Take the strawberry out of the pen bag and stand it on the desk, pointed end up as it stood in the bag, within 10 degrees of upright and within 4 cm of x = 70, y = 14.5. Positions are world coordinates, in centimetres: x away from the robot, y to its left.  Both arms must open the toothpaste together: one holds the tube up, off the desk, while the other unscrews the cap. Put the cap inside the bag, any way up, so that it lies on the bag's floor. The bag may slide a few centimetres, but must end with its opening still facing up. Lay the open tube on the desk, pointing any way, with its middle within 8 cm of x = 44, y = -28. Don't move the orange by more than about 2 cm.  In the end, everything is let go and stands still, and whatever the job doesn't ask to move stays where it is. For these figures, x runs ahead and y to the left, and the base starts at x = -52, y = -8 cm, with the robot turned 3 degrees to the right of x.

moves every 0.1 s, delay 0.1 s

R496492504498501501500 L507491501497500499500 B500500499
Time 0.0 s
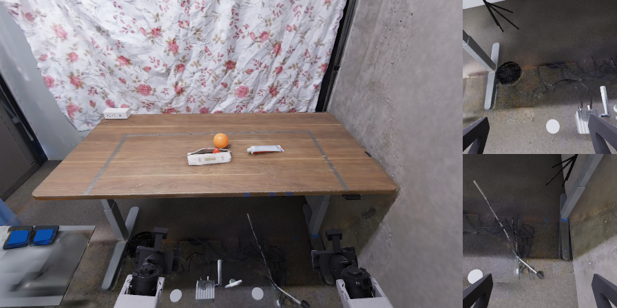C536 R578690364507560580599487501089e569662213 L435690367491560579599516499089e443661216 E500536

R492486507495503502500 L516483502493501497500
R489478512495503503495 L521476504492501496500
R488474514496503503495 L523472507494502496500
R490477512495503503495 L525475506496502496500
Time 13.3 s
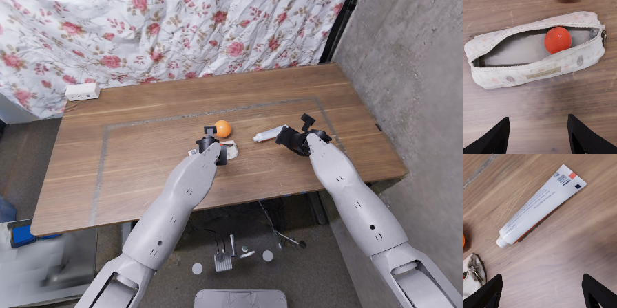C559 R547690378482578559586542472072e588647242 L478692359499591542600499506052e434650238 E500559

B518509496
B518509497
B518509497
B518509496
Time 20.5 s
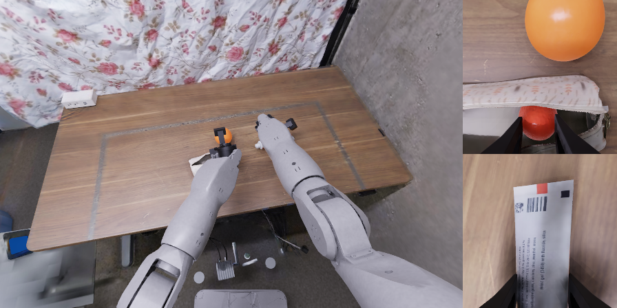C559 R544714395533588534537521409043e544629276 L485707372489584553598499522029e456651242 E500559

R500475501506495503500 L500479500
R500473501509492504500 L502476500
R503475497510491505500 L503471500
R503479494510490505500 L504468500
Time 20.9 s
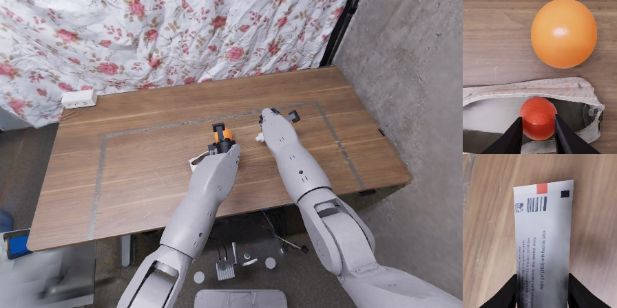C559 R543702398526586545542532415043e548635269 L484700373488584553598500522029e456651241 E500559

R503487495506494503500 L504478500
R502496497 L504491500e508499498
R499498501 L503500498e506499497
R497496502 L502502498
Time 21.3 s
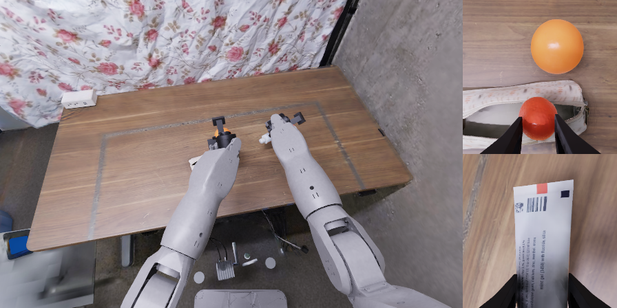C559 R545700395521584551546537419043e552641262 L485693373488584553597499523029e458651241 E500559

R497496502 L502501499
R497497502
R497497502
R499497501
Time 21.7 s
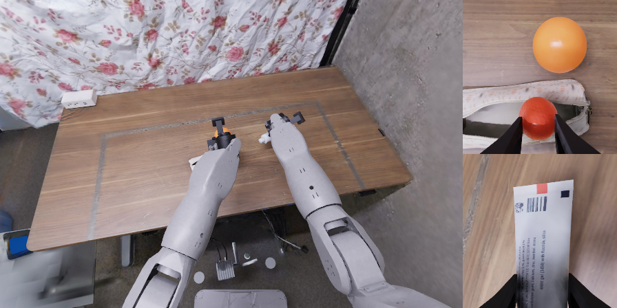C559 R544699396520583551546538420043e552641262 L484693373488584553597500523029e459651241 E500559

hold
hold
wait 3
R496494493501496503500 L488498509500505500500
R492489487502493506500 L477497518500510500500
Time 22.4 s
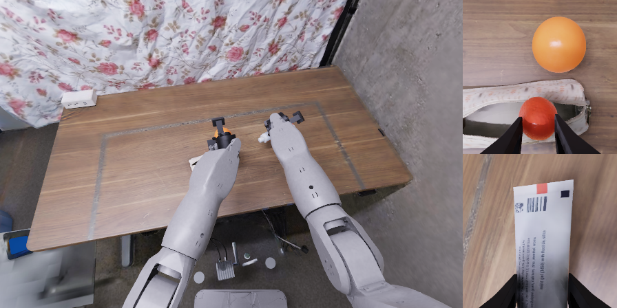C559 R543698396519583552547539421043e552641261 L485694373490584553598499521029e457651241 E500559

R491486483503492507500 L462497523500512502500
R495491479502493506500 L452493529502510503500
R494491479502493507500 L455493528501511503500
R493489481502493507500 L461495525500512503500e441477529
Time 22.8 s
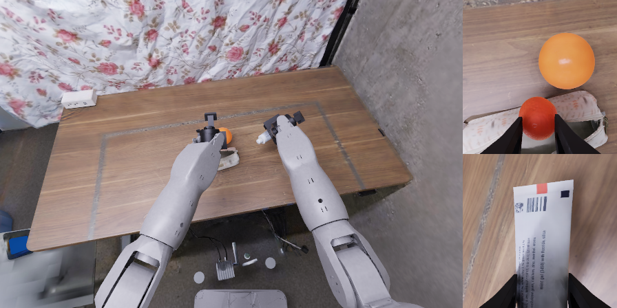C559 R539692390505582557551547428043e555645253 L476694380500584554600497505029e443648248 E500559

R492488482502492507500 L461497525501511503500e442473530
R492485483502492507500 L459497528501511501500e444469531
R492486482502492507500 L450496531501511502500e450466531
R492487482502492507500 L447496532502509503500
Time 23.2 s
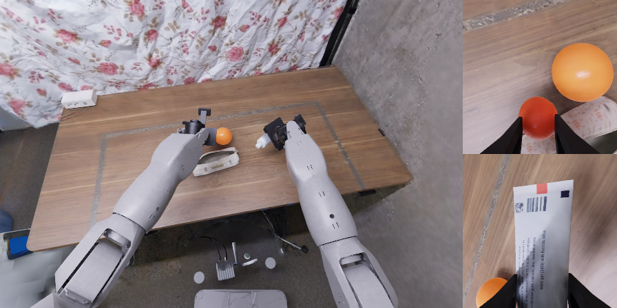C559 R535687384490580559554554435043e558649245 L468696387510585552599497486029e425639258 E500559

R491488482502492508500 L451496532502507504500
R492487482502493508500 L460500529501507502500
R496493488501496504500 L467505525501508501500e484471527
R500499494 L466505525501507502500e488472526
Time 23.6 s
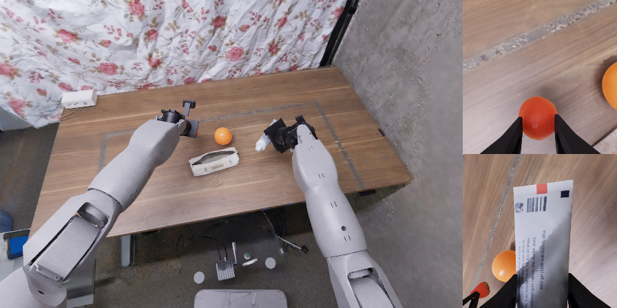C559 R531682378476577559554561443043e560651239 L454698398516584551596498473029e415629268 E500559

R500502498 L463502525501505502500
L471496522502503502500
L482501515
L492509508501502500500
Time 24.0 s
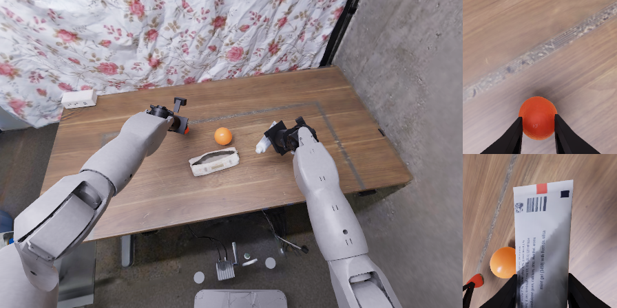C559 R531682376476577559554561443043e561652238 L443700405518584551594499467029e413622276 E500559

L497513504
L497513501
L497508503500501501500
L498505503
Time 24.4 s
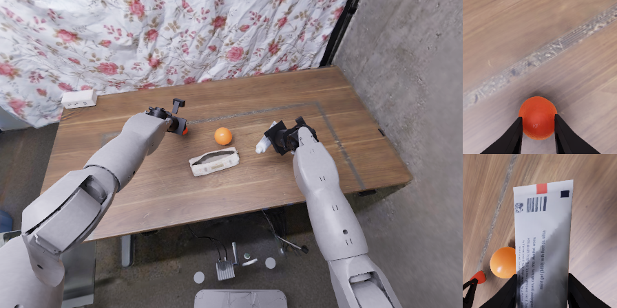C559 R531682376476577559554561443043e561652238 L441705406520584550594499465029e416621278 E500559

L499503503
L500503503
L501504502
L500505501
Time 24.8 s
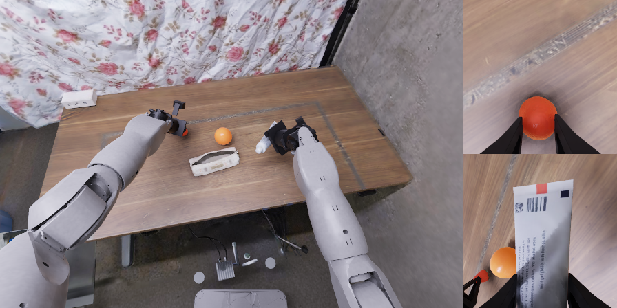C559 R531682376476577559554561443043e561652238 L441708407520584550594499465029e418621280 E500559

L499503500500500501522
L499501500500500501522
L499499500500501500515
hold
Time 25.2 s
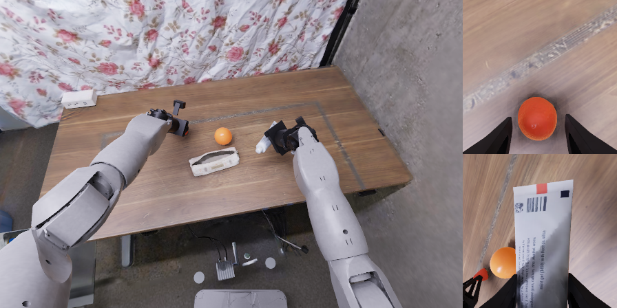C559 R531682377476577559554561443043e561651238 L441708408520584551594499465048e419620280 E500559

hold
L498499501
hold
hold
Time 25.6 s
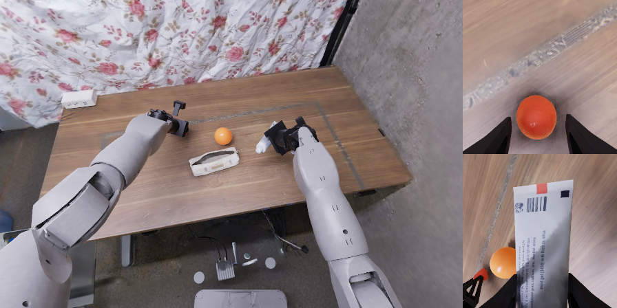C559 R531682377476577559554561443044e561651238 L441709407520584550593499464049e419620280 E500559

hold
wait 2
L499477493504503502500
L497456486508506504500
L507450476512510505500e442502458
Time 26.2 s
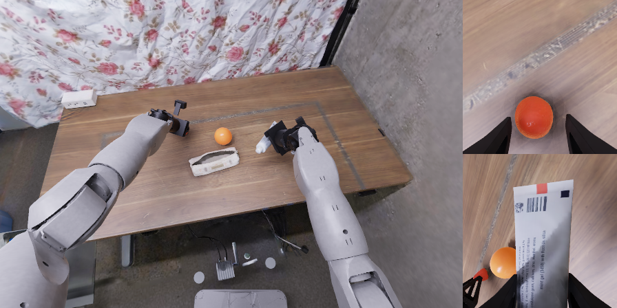C559 R531682377476577559554561443044e561651238 L443704407521583552592501461049e415621278 E500559

L510458467514511506500e446503454
L519472462513511507500e458504458
L528482462512511505500e470504465
L528489470509509503500
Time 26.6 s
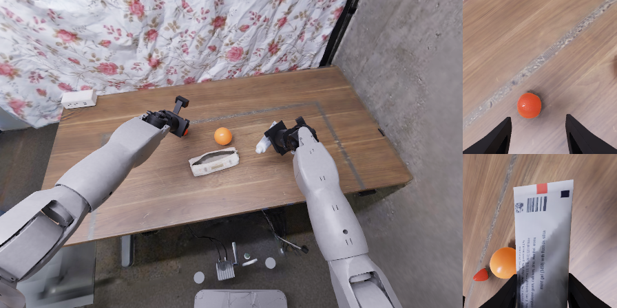C559 R531682377476577559554561443044e561651238 L447689398522573564586517452049e399621265 E500559

L523488475509508503500
L520485477510508504500
L518484478509507504500
L520485478509507504500
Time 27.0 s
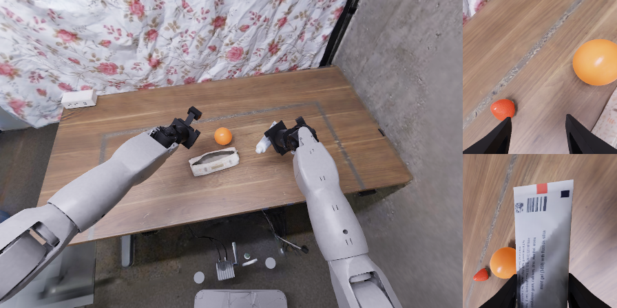C559 R531682377476577559554561443044e561651238 L458685387527566570579527445049e393623257 E500559

L523486477510508504500
L523489476509508504500
L523492475508508504500
L524490476509508504500
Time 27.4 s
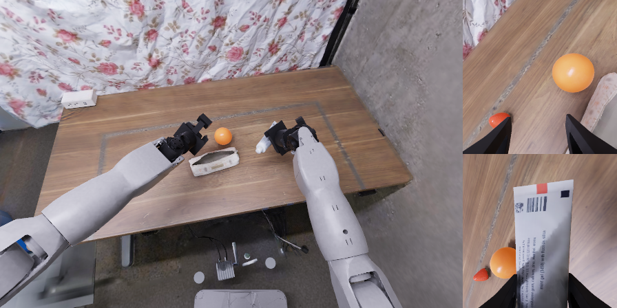C559 R531682377476577559554561443044e561651238 L467679379531557576571540441049e389622252 E500559

L522490479509507503500e496503488
L524493477509507503500e498504488
L527498474509508504500
L526496476509508504500
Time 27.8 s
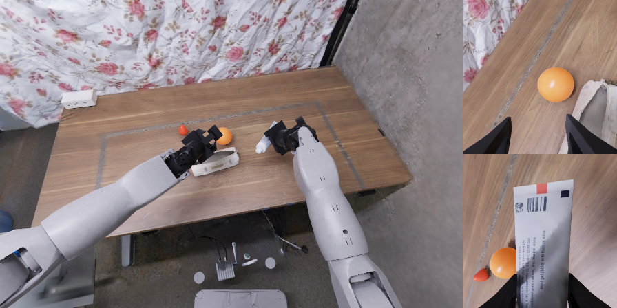C559 R531682377476577559554561443044e561651238 L477676371536548580562552441049e387623248 E500559

L526496477509508503500
L525496477509507503500
L524496478509507503500
L527496477509508503500
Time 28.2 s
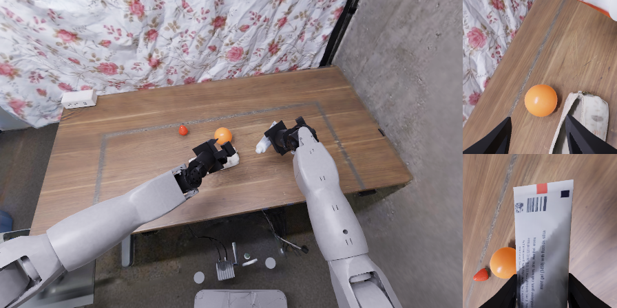C559 R531682377476577559554561443044e561651238 L487675362542540581553562442049e387624246 E500559

L528497476509508504500
L526496478509507504500
L529495478509508503500e507507494
L528496480509507503500e508508495
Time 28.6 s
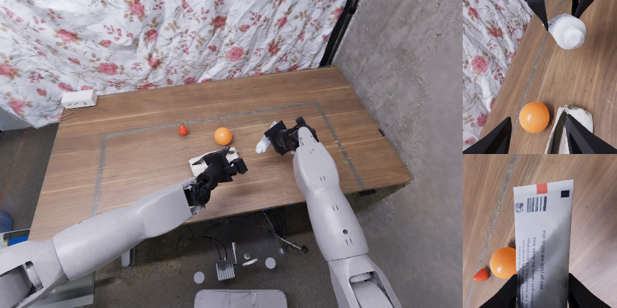C559 R531682377476577559554561443044e561651238 L497674353549532581542573446049e388625245 E500559

L525499480507506502500
L518498487505504501500
L514498499504504501500
L512499507505504502500
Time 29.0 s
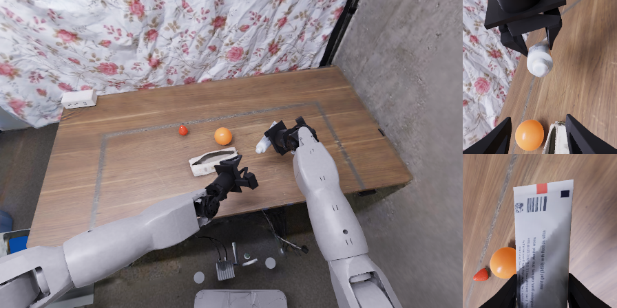C559 R531682377476577559554561443044e561651238 L506675346555526579535579449049e390628244 E500559

L511499510505503502500
L509497510504502501500
L508498506503502500500
L507500505503502501500
